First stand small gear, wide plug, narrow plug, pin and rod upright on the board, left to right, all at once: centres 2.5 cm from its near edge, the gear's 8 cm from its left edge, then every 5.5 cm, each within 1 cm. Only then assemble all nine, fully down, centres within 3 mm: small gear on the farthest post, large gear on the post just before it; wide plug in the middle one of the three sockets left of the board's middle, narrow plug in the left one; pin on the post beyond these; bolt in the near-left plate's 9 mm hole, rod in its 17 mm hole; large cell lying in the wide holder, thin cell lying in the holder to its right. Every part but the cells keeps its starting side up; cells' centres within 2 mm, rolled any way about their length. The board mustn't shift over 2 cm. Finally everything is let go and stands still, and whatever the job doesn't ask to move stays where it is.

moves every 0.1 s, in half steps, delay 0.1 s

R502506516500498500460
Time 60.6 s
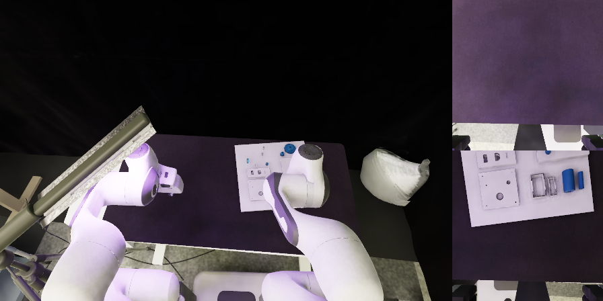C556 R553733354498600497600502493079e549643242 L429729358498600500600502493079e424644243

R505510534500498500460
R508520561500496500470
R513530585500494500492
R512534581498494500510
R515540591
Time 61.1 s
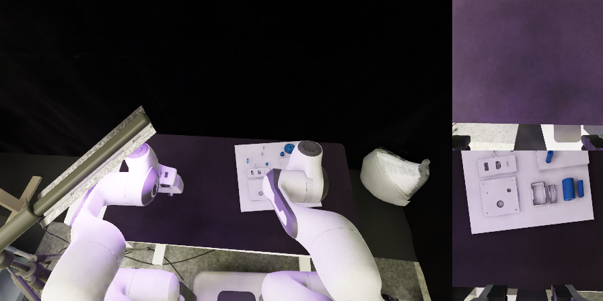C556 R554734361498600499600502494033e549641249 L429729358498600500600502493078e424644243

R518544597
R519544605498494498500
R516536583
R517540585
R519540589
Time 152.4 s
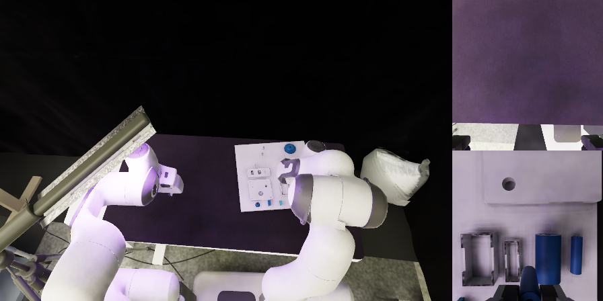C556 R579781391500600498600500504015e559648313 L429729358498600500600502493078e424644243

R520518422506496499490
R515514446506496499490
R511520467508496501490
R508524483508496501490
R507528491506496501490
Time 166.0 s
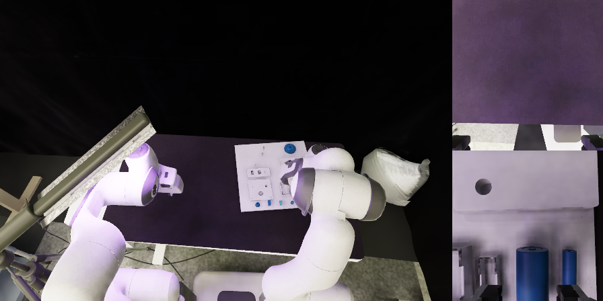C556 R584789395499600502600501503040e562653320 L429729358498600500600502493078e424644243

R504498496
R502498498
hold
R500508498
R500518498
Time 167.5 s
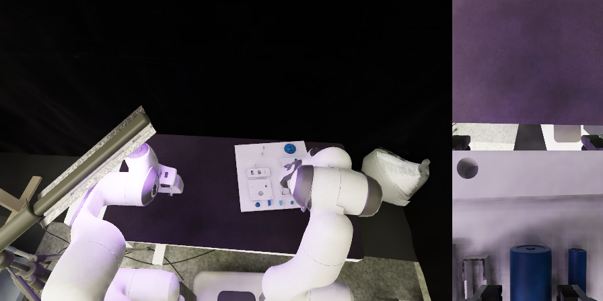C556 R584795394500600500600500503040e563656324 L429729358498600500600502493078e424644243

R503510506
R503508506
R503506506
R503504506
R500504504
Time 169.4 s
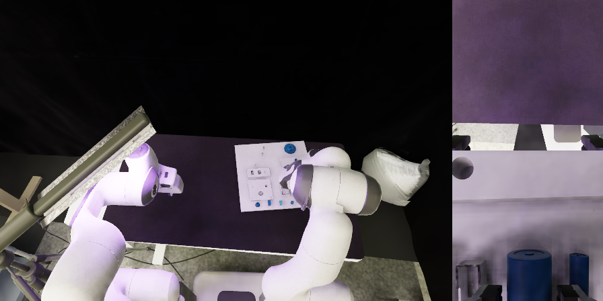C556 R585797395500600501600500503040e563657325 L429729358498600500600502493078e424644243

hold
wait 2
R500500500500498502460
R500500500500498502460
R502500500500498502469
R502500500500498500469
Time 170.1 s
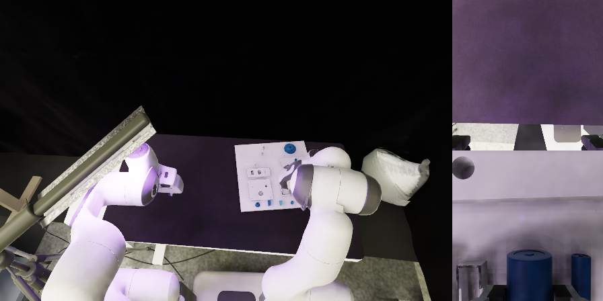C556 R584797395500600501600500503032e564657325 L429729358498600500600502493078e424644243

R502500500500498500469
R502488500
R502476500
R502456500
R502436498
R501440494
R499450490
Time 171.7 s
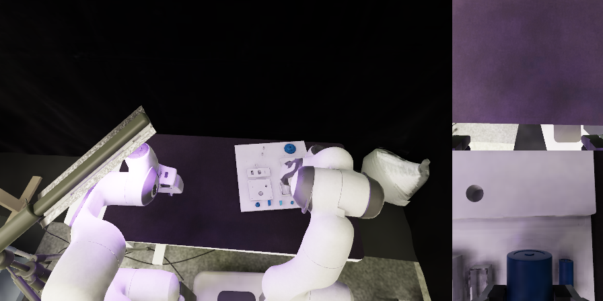C556 R585791397500600503600500503032e563654321 L429729358498600500600502493078e424644243

R496484480
R499484486
R501488490
R502494496
hold
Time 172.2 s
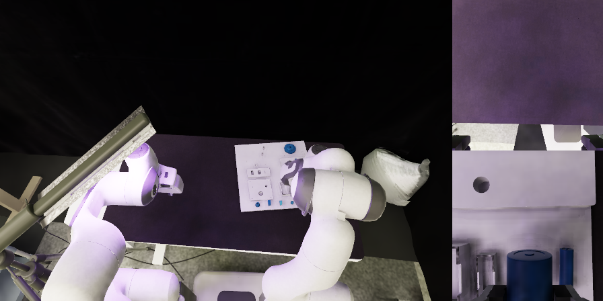C556 R585788395500600501600500503032e562653319 L429729358498600500600502493078e424644243

hold
R502504502
R502504502
R502504502
R500504502
R500504502
R498504502
R500504502
R500504502
R500504502
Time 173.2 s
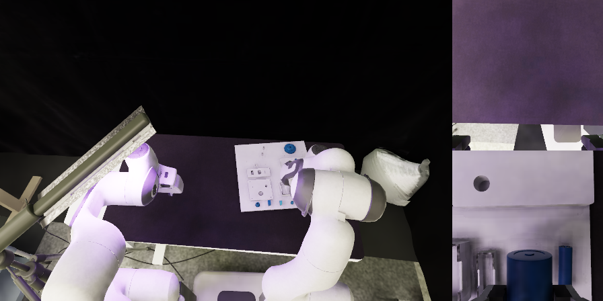C556 R585788395500600501600500503032e562652319 L429729358498600500600502493078e424644243

R500504502
R494492503
R488480501
R462472500
R438466498500498502490
R415470494
R407478491
R410486489
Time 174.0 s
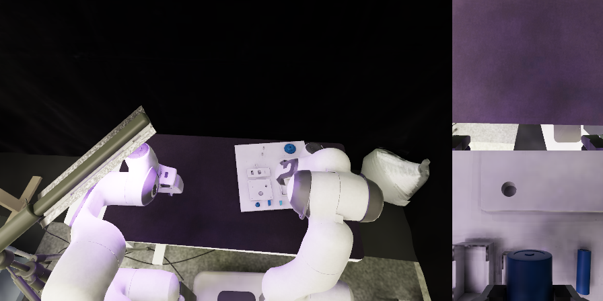C556 R577785395500600501600500507032e559651318 L429729358498600500600502493078e424644243

R437490490
R455500490
R469508493
R473514495
R474516499502504500490
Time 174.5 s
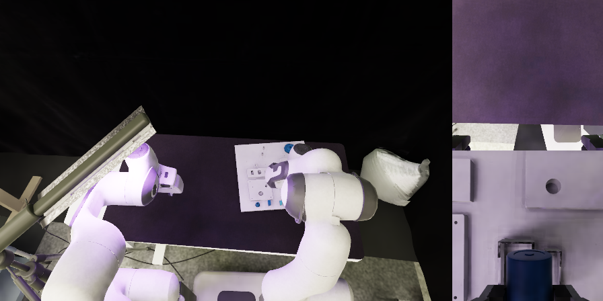C556 R566786394499600499600501507032e555650317 L429729358498600500600502493078e424644243

R476516502
R482518506
R489524509506504499490
R493528509506504499490
R495530511506504499490
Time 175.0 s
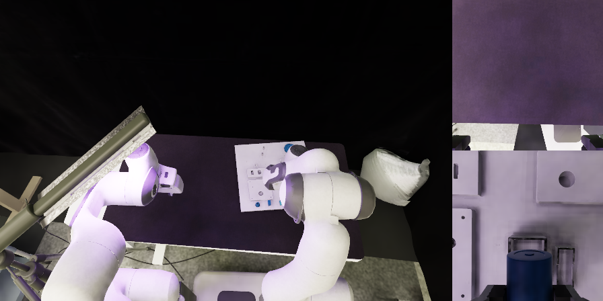C556 R563788393499600498600501508032e555650317 L429729358498600500600502493078e424644243

R495526511506506499490
R495520511506506499490
R495514513506506499490
R495510513506504499490
R495508513506504499490
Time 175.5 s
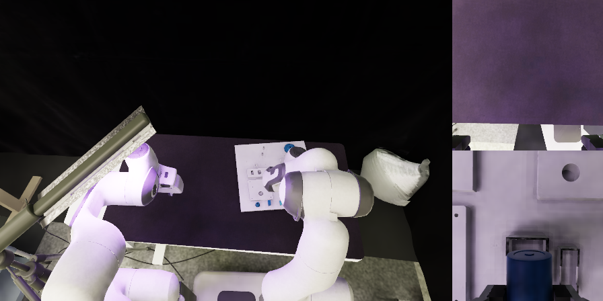C556 R563790392500600498600501508032e555652319 L429729358498600500600502493078e424644243

R495508513506504499490
R495508513506504499490
R495508513506504499490
R495508511504504500490
R495508509
R497504506
R499502506
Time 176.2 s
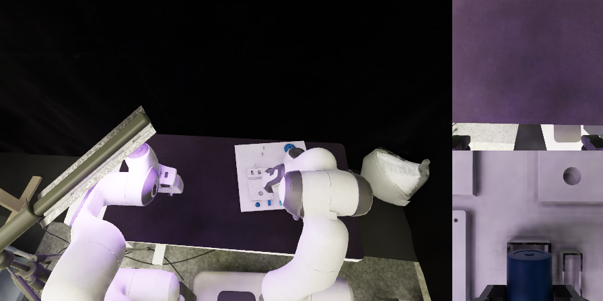C556 R563791393500600500600500506032e555652320 L429729358498600500600502493078e424644243

R501500506
R501500506
R501500506
R501500506
R501500506
R501500506
R500500504
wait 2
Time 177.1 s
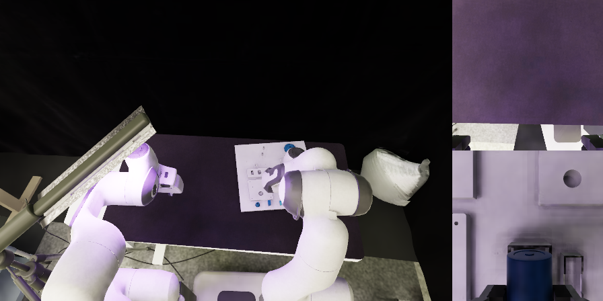C556 R562791394500600500600500506032e555652320 L429729358498600500600502493078e424644243

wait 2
R502504500
R502506500
R502510500
R502510500
R502512500
R502512500
R502512502
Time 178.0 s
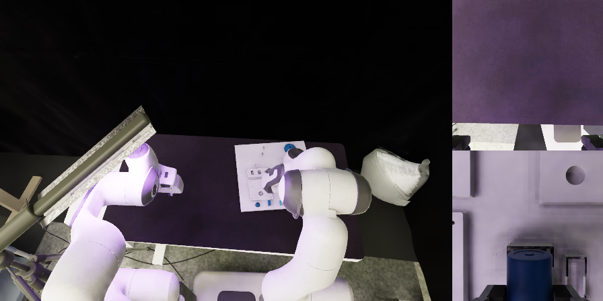C556 R562793393500600500600500506032e555653322 L429729358498600500600502493078e424644243

R502514502
R502514502
R502514502
R502512502
R502510502
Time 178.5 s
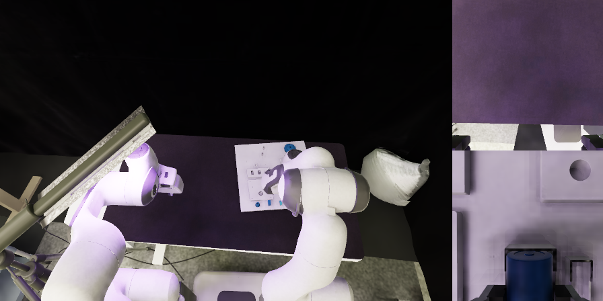C556 R562795394500600500600500506032e555655323 L429729358498600500600502493078e424644243

R502506502
R502504502
hold
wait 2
R502500500502500500514
R502500500502500500508
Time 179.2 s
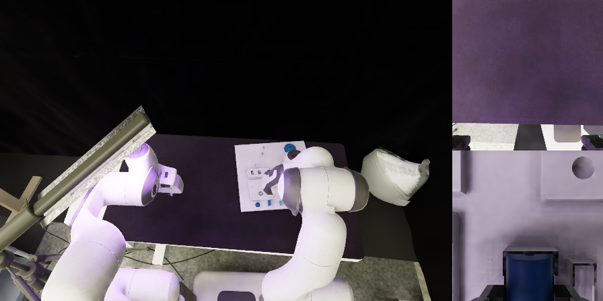C556 R562796394500600500600500506032e555655324 L429729358498600500600502493078e424644243

R502500500502500500508
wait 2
R502500496
R502500496
R502500496
R502500496
R502500496
R502500496
R502500496
R500500496
R500500496
R498500496
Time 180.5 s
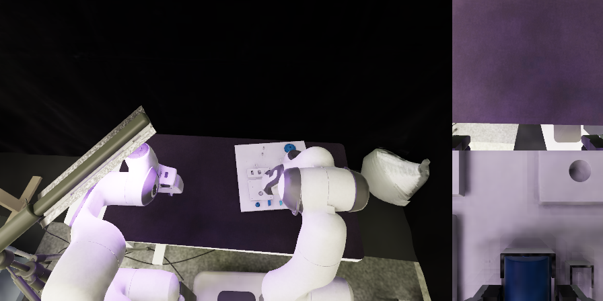C556 R563796394500600501600500506039e556655323 L429729358498600500600502493078e424644243

R498500496
R498500496
R498500496
R498500496
R500500496
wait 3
R500482498
R500466498
R514442499
R528420497
R556424494496502500500
R578438492
R594456491
R600474492494500503500
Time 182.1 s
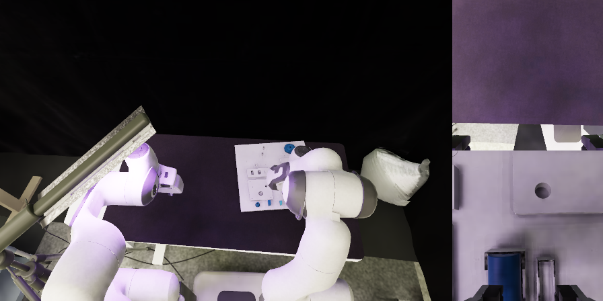C556 R572787395501600503600499503039e558652319 L429729358498600500600502493078e424644243

R600486498494500503500
R593490503494500503500
R567492507494498503500
R551506511494498505493
R539516512494498505493
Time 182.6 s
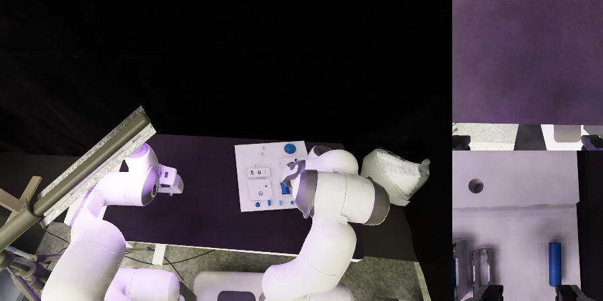C556 R588786394502600503600498501033e563652317 L429729358498600500600502493078e424644243

R535522513494498505500
R534522515494500505505
R530518515494500505500
R521516514
R514518515
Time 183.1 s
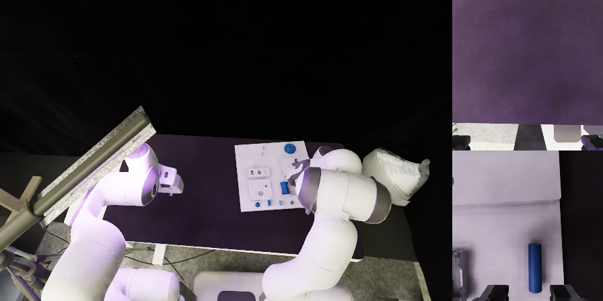C556 R594789394501600502600498500031e566654320 L429729358498600500600502493078e424644243

R507518513
R505520514
R505518514
R505512514
R505508514
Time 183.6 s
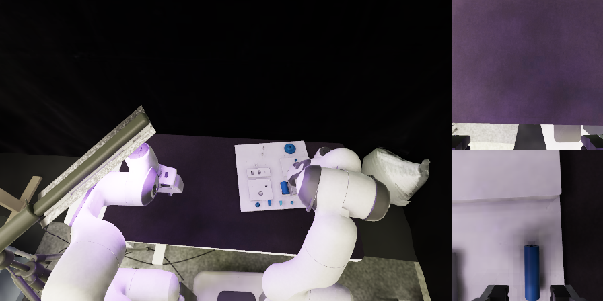C556 R594792394501600500600499500031e567656322 L429729358498600500600502493078e424644243

R505502514
R505500514
R505500514
R505500514
R505500514
R505500512
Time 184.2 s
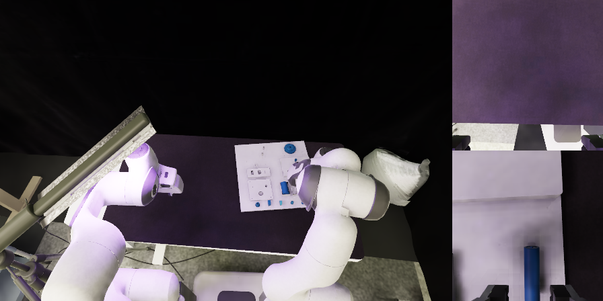C556 R594793394500600501600500501031e567656323 L429729358498600500600502493078e424644243

R503500508
R500500504
hold
R496500498
R496498498
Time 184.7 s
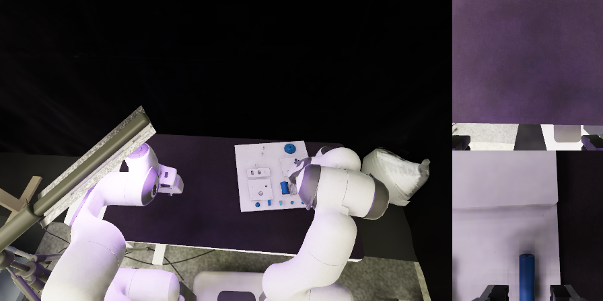C556 R595793396500600501600500501031e567657323 L429729358498600500600502493078e424644243

R496498496
R496498496
R496498496
R496498496
R496498496
R496496496
R496496496
R498496498
R500496498
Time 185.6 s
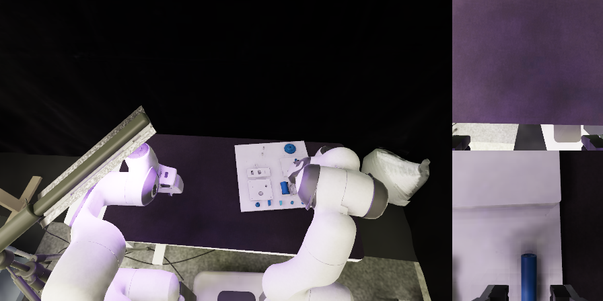C556 R595794396500600501600500502031e567657324 L429729358498600500600502493078e424644243

R500496498
R500504498
R500510498
R500516498
R500522498
R500522500
R500522504
R503522506
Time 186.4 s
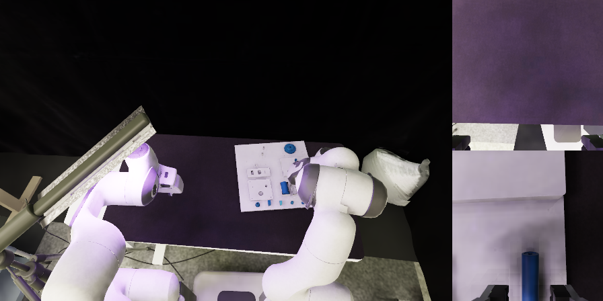C556 R594796395499600499600501501031e567658325 L429729358498600500600502493078e424644243

R503518506
R503516506
R503512506
R503508506506500497500
R503506508506500497500
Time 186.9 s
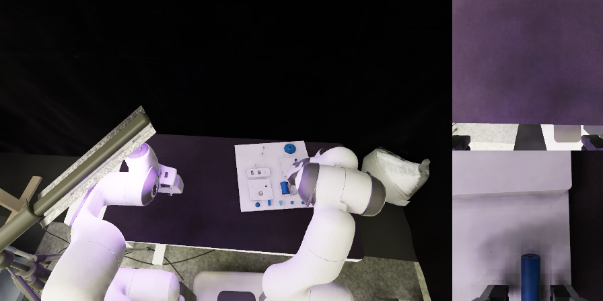C556 R594798395499600498600501501031e568660326 L429729358498600500600502493078e424644243

R501504508506500497500
R501504506506500497500
R501504506506500497500
R503504506506500497500
R503504506506500497500
R503504506506500497500
R503504506506500497500
R503504506506500497500
R500504504
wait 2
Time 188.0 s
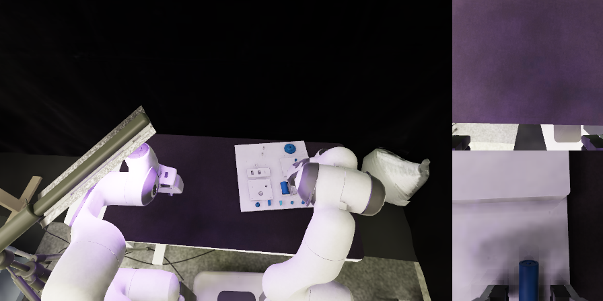C556 R595799396500600500600500501031e568660327 L429729358498600500600502493078e424644243

hold
hold
hold
R498498496
R498498496500500500469
R500498496500500500469
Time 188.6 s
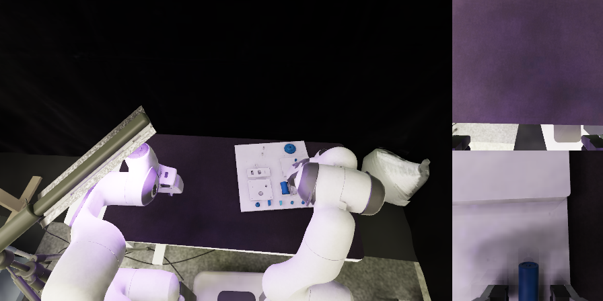C556 R595799396500600500600500501017e568660327 L429729358498600500600502493078e424644243

R500498496500500500483
R500498496500500500487
R500498496500500500487
R500498496500500500487
R500488496
R500476496
R500458496
R500438496
R497444492
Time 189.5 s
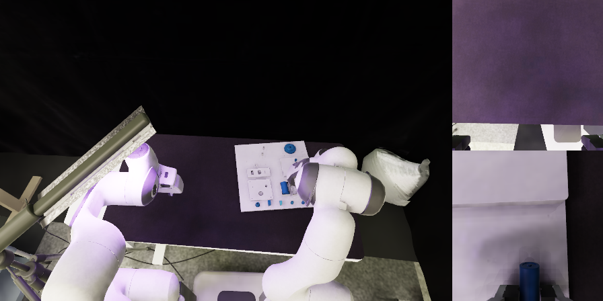C556 R595797397500600502600500501014e568660326 L429729358498600500600502493078e424644243

R497454486
R494470482
R494480482494500503490
R496486482494500503490
R496486484494500503490
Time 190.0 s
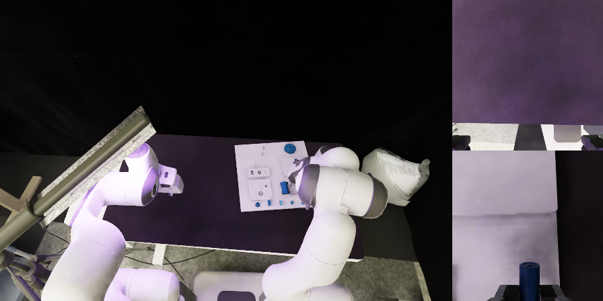C556 R595793397501600503600499501014e567657324 L429729358498600500600502493078e424644243

R497486486494500503490
R497484486
R497484486
R497484486
R497484486
R497484486
R497486488
R499488492
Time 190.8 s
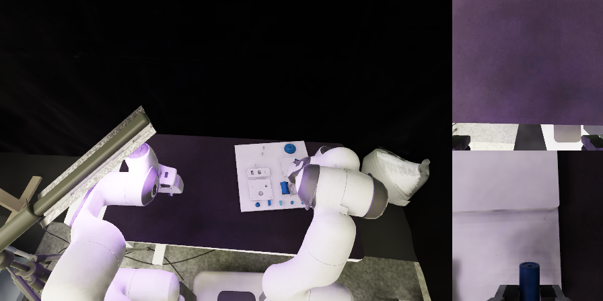C556 R595792396500600501600500501014e567657323 L429729358498600500600502493078e424644243

R501494494
R502498496
R502500496
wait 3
R494492497
R486482497500498500490
R459478494
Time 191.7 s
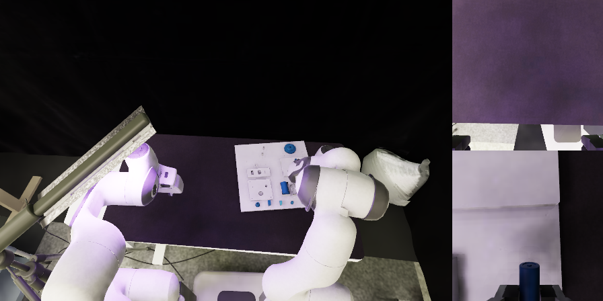C556 R594791395499600501600501501014e566655322 L429729358498600500600502493078e424644243

R435476492500496500490
R413484491
R407492491500496500490
R413498491
R441502494
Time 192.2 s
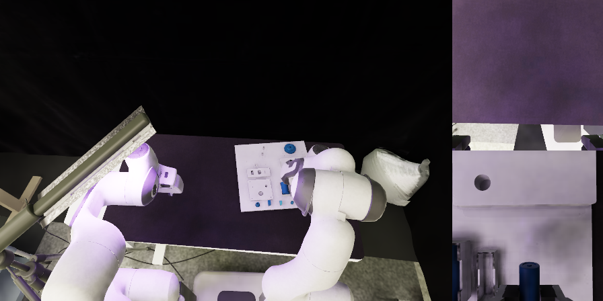C556 R583788394498600500600502505014e562653319 L429729358498600500600502493078e424644243

R459512496
R472518499
R476524502
R477526506504500496490
R481526510506500495490
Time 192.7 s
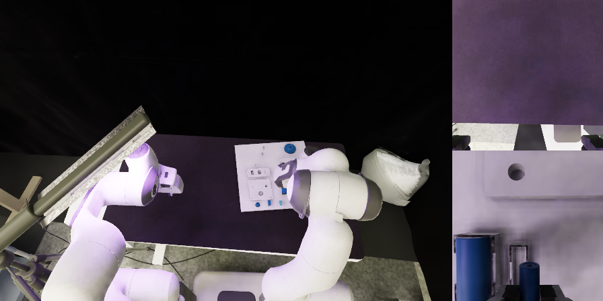C556 R575789392498600498600502505014e559652319 L429729358498600500600502493078e424644243

R485530512506500495490
R491534513506502497490
R495538513506502497490
R497540514506502497490
R497534514
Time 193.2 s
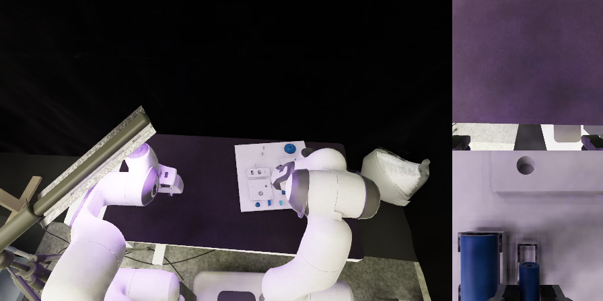C556 R574791391498600499600502506014e559652320 L429729358498600500600502493078e424644243

R498528516
R498524516
R498520518
R498518518
R498518518
R498518518
R498518518
R498518518
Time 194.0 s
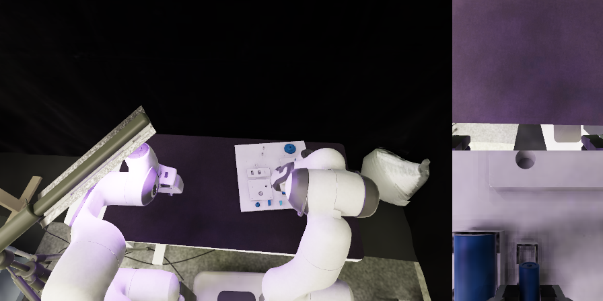C556 R574793391499600499600501506014e559654321 L429729358498600500600502493078e424644243

R497518514
R497516512
R499510510
R501504510
R501500510
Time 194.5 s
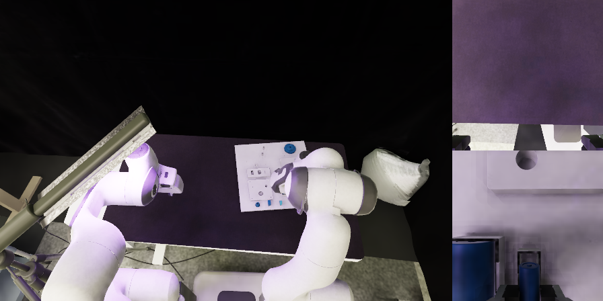C556 R573796392499600501600501505014e559655323 L429729358498600500600502493078e424644243

R501498510
R501500508
R500500504
hold
hold
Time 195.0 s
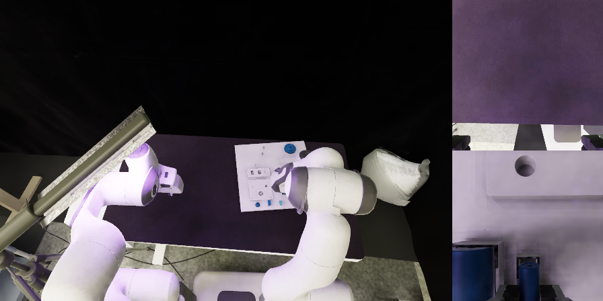C556 R573795393499600501600500505014e559655323 L429729358498600500600502493078e424644243

hold
R500504500
R500506500
R500506500
R500504500
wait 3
R500504502
R500506502
R500506502
R500506502
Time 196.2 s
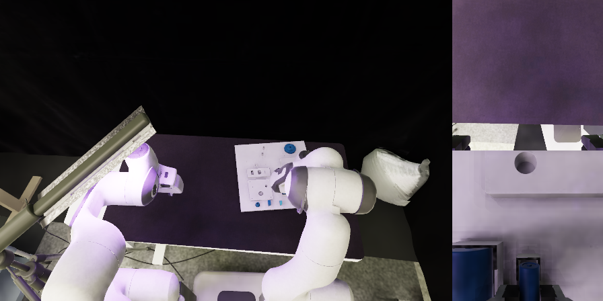C556 R573796393499600501600501505014e560656324 L429729358498600500600502493078e424644243

R502504502
hold
hold
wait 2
R500500500500500500514
R500500500500500500505
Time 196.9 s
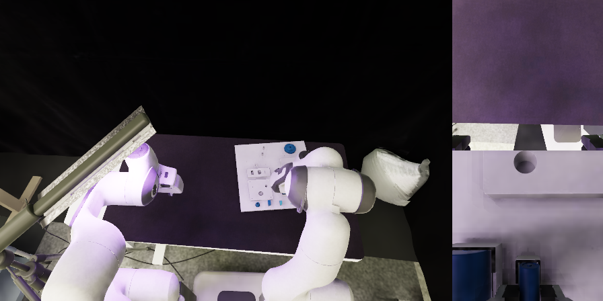C556 R573797393499600501600501505014e560656324 L429729358498600500600502493078e424644243

R500500500500500500505
hold
hold
hold
hold
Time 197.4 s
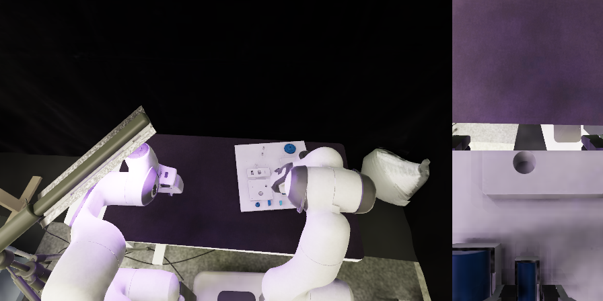C556 R574797394499600501600500505017e560655323 L429729358498600500600502493078e424644243

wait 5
R500488498
R500474498
R502448496
R501422494
R509396473
R519378450
R530398421
R538426402
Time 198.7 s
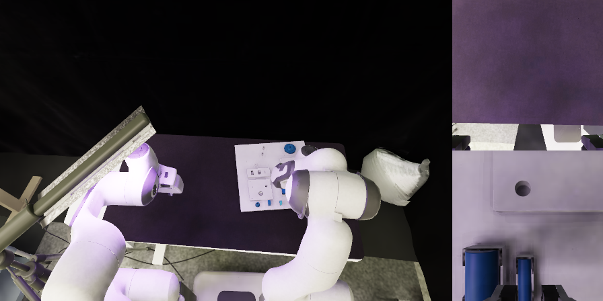C556 R575784394500600503600500504017e559651317 L429729358498600500600502493078e424644243

R540454396494498501500
R527474413494496501500
R521488426494496501517
R516496438496494500517
R515500446498494500510
